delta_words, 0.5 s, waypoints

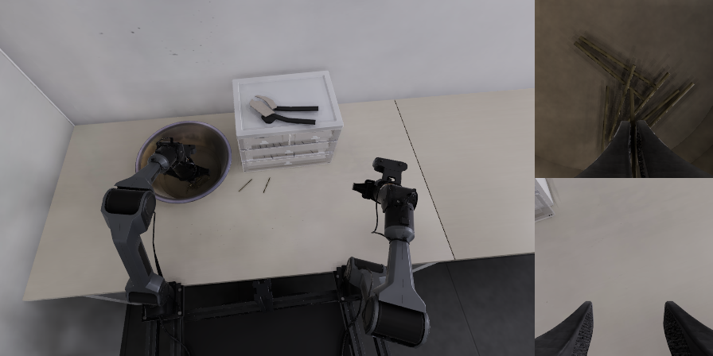R 313 792 365, 14 86 49, 97 -2 -25, 50. L -293 946 486, 4 100 8, 100 -3 -6, 3. Camera 988, -2 89 46, 100 2 0

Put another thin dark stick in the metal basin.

R right 0 tipaway 0 open 1 L right 2 up 3 away 3 tipaway 1 cw 1 close 3
